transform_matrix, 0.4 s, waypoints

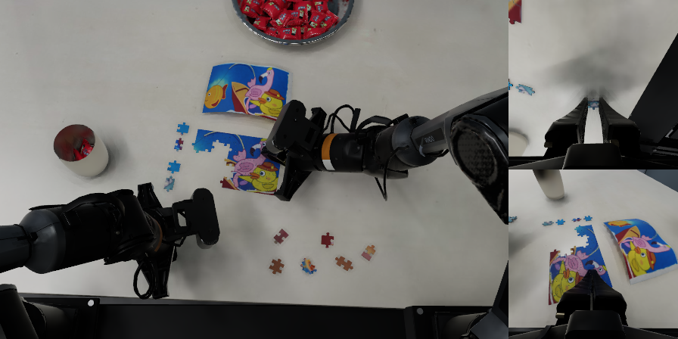R 294 -26 13, 27 67 -69, 92 -38 -1, 0. L 127 139 12, 0 0 -100, -97 -23 0, 19. Camera -1 -4 704, 36 1 -93, 2 -100 0
right matrix: 0.272 0.924 0.269 0.294 0.636 -0.383 0.670 -0.026 0.722 -0.011 -0.692 0.013; gripper: 0.000
left matrix: 0.235 -0.972 -0.002 0.127 -0.972 -0.235 -0.001 0.139 0.001 0.002 -1.000 0.012; gripper: 0.019

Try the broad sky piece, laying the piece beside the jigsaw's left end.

right matrix: 0.282 0.923 0.260 0.292 0.656 -0.384 0.650 -0.030 0.700 -0.013 -0.714 0.008
left matrix: 0.390 -0.921 -0.002 0.148 -0.921 -0.390 0.006 0.134 -0.006 -0.001 -1.000 0.046; gripper: 0.000
